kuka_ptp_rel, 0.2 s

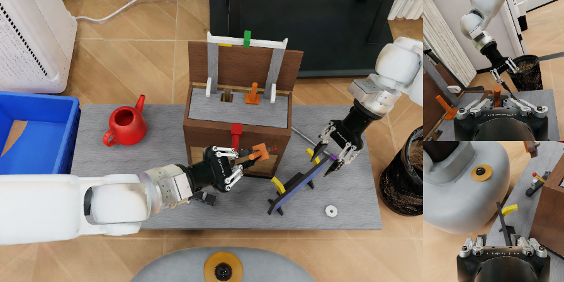R joints 42 50 -113 73 54 21 -74, 417 -232 387, -40 41 -82, 86 47 -19, 46. L joints -31 -35 94 -132 -55 5 -17, 392 -67 518, 46 -81 -36, -87 -32 -39, 11. Camera 84 27 1233, 43 0 -90, 0 -100 0

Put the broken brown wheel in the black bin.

R: PTP_REL {A1 0.50, A2 -0.06, A3 -0.21, A4 0.41, A5 0.84, A6 -1.37, A7 -0.53}
R: GRIP(47.5)
L: PTP_REL {A1 3.00, A2 -1.42, A3 1.57, A4 2.47, A5 11.12, A6 -3.37, A7 0.53}
L: GRIP(0.0)
